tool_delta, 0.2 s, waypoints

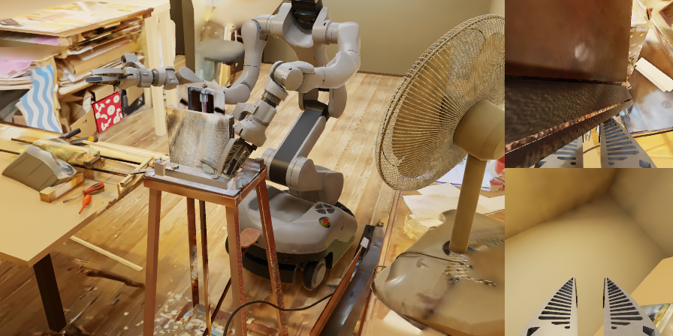R -585 499 1712, -71 -21 -68, -63 62 46, 48. L -81 665 1277, -53 80 -30, 60 60 53, 29. Base. Camera 825, 0 46 89, 100 0 0

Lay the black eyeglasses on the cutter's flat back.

R500500500500500500501 L499500500500500500514 B500500500
